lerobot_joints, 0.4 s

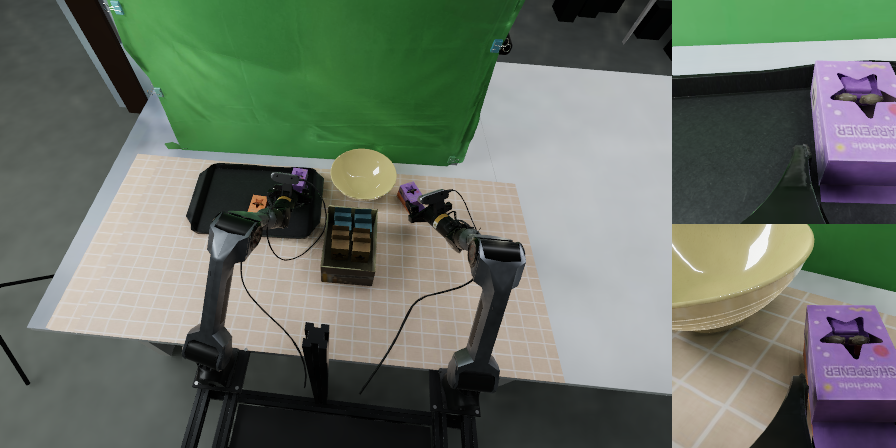R joints -4 126 -65 -44 -40 26, 535 -217 57, 82 42 -38, 45 -89 0, 65. L joints -12 134 -76 -14 -26 9, 576 192 24, 88 -8 -46, -9 -100 0, 65. Camera -170 11 982, 54 3 -84, 8 -100 2
{"right_j1.pos": -4.1, "right_j2.pos": 125.9, "right_j3.pos": -65.0, "right_j4.pos": -43.9, "right_j5.pos": -40.0, "right_j6.pos": 25.9, "right_grip.pos": 65, "left_j1.pos": -11.9, "left_j2.pos": 134.1, "left_j3.pos": -76.1, "left_j4.pos": -14.3, "left_j5.pos": -25.9, "left_j6.pos": 9.4, "left_grip.pos": 65}

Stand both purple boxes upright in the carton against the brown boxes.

{"right_j1.pos": -3.8, "right_j2.pos": 126.6, "right_j3.pos": -65.3, "right_j4.pos": -43.5, "right_j5.pos": -39.5, "right_j6.pos": 25.4, "right_grip.pos": 56, "left_j1.pos": -11.8, "left_j2.pos": 134.4, "left_j3.pos": -77.1, "left_j4.pos": -13.7, "left_j5.pos": -24.7, "left_j6.pos": 9.0, "left_grip.pos": 56}
